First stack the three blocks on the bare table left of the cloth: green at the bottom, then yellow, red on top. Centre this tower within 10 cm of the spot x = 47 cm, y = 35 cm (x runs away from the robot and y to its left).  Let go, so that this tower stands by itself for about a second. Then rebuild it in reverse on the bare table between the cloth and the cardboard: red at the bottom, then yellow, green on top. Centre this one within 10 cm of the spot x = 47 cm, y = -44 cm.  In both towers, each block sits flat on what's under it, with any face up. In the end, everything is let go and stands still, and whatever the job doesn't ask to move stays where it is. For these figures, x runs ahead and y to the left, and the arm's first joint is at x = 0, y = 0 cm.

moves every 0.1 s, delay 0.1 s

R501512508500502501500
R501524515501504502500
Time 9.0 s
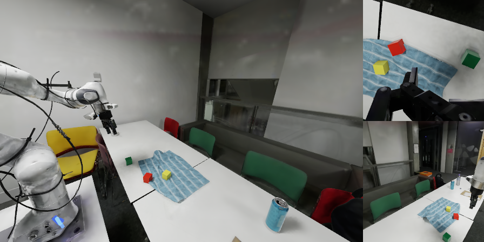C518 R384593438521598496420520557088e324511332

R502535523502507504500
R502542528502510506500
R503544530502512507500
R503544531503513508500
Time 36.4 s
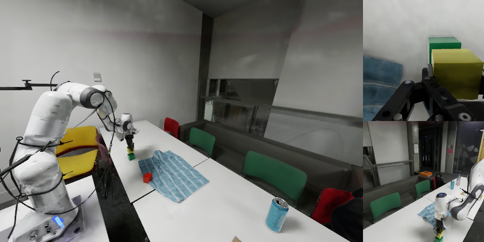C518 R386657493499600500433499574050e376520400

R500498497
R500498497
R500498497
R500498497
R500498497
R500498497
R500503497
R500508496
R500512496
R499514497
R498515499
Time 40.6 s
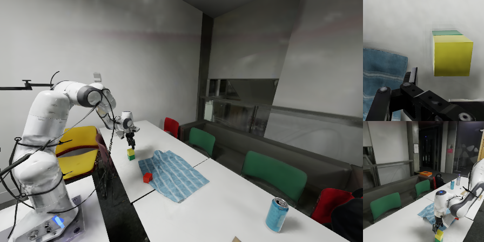C518 R389651493502600500433502574088e375518397

R525489450500489502500
R524495449500489503500
R522498451501489503500
R522499453502488502500
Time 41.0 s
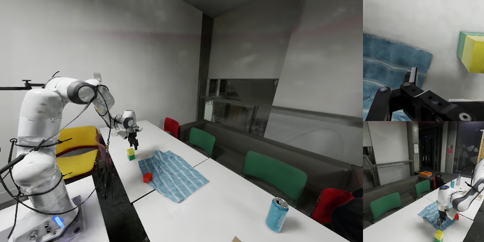C518 R399648482502600498427503568088e374514390

R521500456503488502500
R522500456503488501500
R523500455503488501500
R523500456503489501500
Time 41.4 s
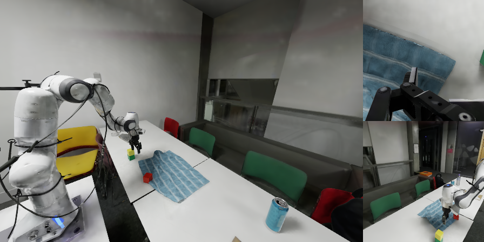C518 R408649471501600497420502560088e374512385

R524500456503489501500
R525500455503489501500
R525500457503489500500
R525500456503488500500
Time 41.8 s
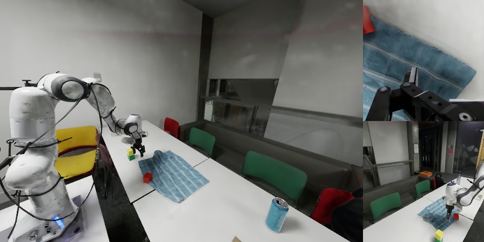C518 R416650460500600497414501551088e375510381

R525500456503488500500
R524500458503489500500
R524500458504488500500
R524501459504486500500
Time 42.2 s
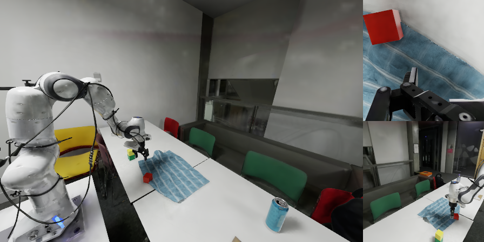C518 R426651448500600497409501542088e376509378

R525501458503486500500
R525502458503488500500
R516500470503492500500
R513502473503495499500
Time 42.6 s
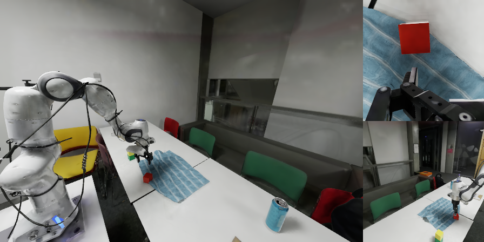C518 R435652438499600497405500531088e377509375

R511502476503497499500
R511503476503498499500
R508503480503498499500
R507505483503498499500
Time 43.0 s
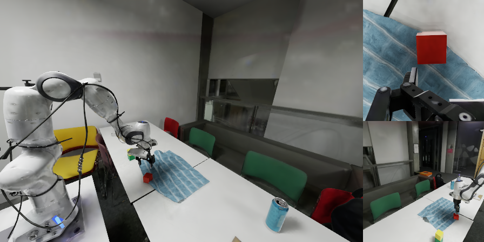C518 R439653432499600497404500529088e378509374

R504507486503498499500
R504509488503498500500
R504510489503498500500
R504510489503498500500
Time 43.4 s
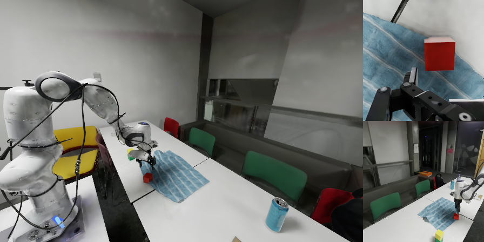C518 R441655428499600497404500528088e379509373

R504509490503499499500
R504509490503499499500
R503508491503499499500
R502506492502498499500
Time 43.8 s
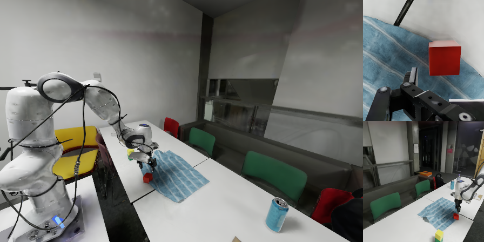C518 R443657427499600498404500529088e381510373

R501504493502498499500
R500503494502498499500
R500502495502498499500
R500502495502498499500
R500502495502498499500
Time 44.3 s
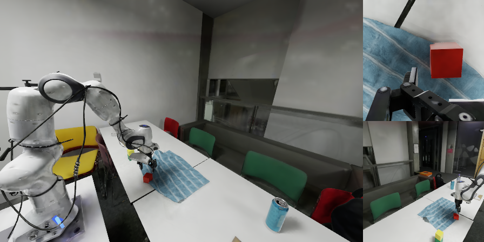C518 R443657426499600498404500529088e382510373

R500502495
R499501496
R498500499
R498499501
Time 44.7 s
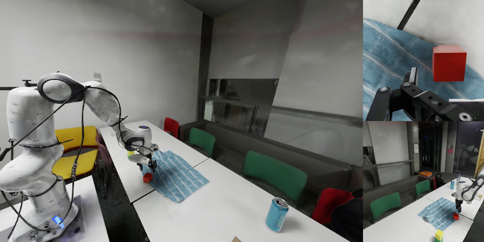C518 R443658425500600499404500528088e382510373

R498498503
R498498502
R499498501
R500498500
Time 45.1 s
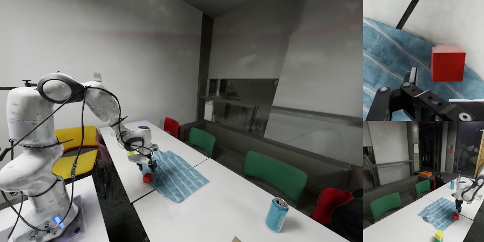C518 R443658425500600500404500527088e382510373

hold
hold
hold
hold
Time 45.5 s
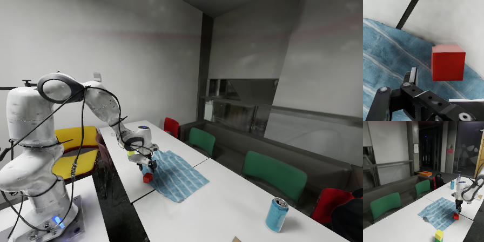C518 R443658425500600500404500528088e382510373

hold
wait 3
R499513502
R499523504
R500531507
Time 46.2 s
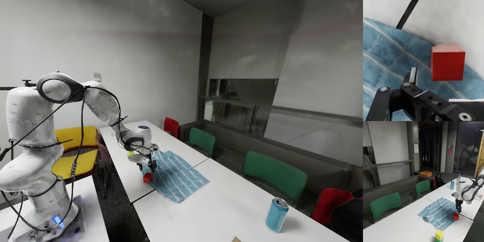C518 R443658425500600500404500527088e382510373

R502535508
R504529507
R506526506
R508522506
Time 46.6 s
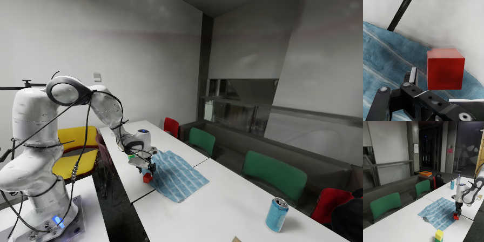C518 R441665425498600501404498526088e387513375

R509520506
R509520506
R509519506
R508519506
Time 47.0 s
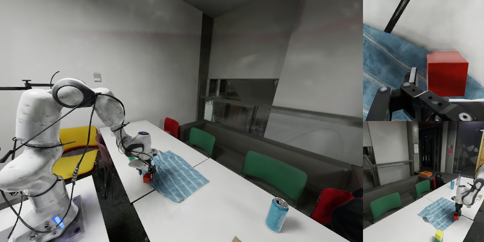C518 R441669425498600501404498526088e389514376

R508519506
R508518506
R508515506
R509512505
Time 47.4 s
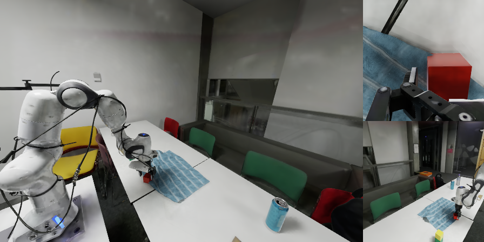C518 R441672425498600501404498526088e391516378

R509510505
R509508505
R508508505
R508508505
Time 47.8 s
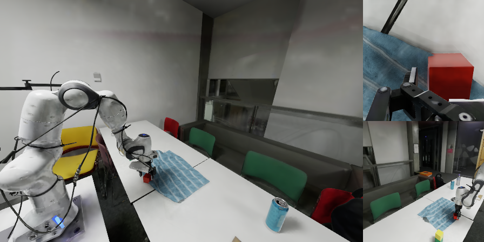C518 R441672426498600501404498527088e392517378

R506508504
R504507503
R502504502
hold
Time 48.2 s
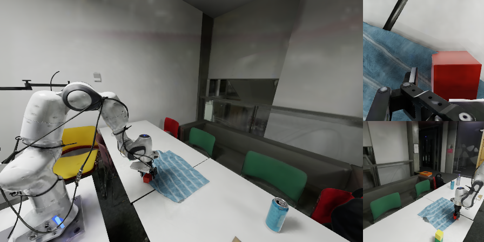C518 R443674427500600500404500527088e394518380

hold
R500498499
R499498499
R499498499
R499498499
R499498499
R499498499
R499498499
R499498499
R499498499500500500460
